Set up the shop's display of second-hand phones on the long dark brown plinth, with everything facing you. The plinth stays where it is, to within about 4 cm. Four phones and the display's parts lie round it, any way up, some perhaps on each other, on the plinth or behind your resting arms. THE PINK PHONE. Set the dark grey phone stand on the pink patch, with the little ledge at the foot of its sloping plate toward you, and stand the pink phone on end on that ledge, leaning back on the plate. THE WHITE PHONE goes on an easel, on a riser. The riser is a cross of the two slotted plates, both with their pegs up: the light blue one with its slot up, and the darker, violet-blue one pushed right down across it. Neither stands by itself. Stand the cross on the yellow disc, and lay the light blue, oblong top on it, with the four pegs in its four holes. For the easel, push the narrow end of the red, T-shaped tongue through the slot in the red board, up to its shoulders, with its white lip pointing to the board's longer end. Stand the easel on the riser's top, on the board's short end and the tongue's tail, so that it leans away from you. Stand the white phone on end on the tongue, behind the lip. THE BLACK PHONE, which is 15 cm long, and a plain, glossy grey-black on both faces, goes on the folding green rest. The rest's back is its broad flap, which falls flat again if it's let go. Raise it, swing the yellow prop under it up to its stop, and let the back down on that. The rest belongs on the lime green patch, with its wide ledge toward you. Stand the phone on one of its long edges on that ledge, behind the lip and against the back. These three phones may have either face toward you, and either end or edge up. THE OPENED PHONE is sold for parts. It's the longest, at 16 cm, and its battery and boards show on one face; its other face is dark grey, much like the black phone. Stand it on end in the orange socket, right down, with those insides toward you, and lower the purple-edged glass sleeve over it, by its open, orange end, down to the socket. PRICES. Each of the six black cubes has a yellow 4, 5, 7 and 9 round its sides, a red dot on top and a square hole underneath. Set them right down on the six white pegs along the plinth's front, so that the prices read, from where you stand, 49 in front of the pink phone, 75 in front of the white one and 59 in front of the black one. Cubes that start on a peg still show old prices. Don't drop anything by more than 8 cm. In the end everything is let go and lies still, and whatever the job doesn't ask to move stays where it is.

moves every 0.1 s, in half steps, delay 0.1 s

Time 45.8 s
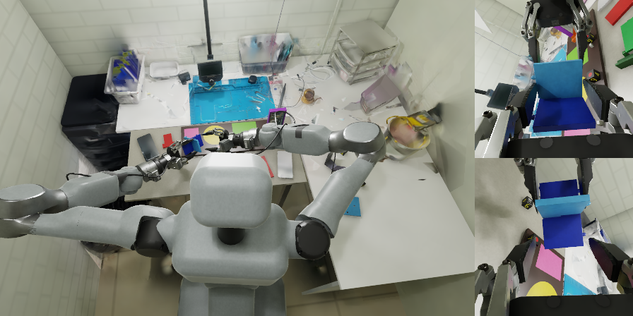C560 R465749413410537522483423562067e602676361 L458748409570523567521584449056e360673306

R509490486466538495500 L489514555537486521490
R502486489465538497500 L492524551537486521490
R499482494467538499500 L493528546537490523490
R497486496465538499500 L496528529526492519490
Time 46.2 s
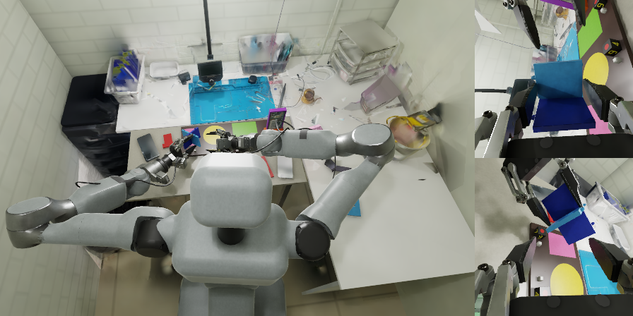C560 R468749412420548537503443582067e605672358 L456752419561514578509596475056e357691304

R493484497464536501500 L496526519517494515490
R490482500462536502500 L502514508510498508490
R491482504460534502500 L499506504
R487480507460532502500
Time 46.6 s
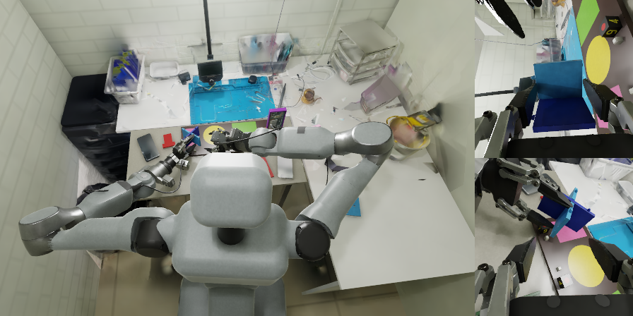C560 R468748412432561541529470591067e603671359 L456756422557511581501599486056e358704302

R491482514460534502500
R485480517462530502500e460462516
R484480520462528502500e454450513
R490484522471522500500
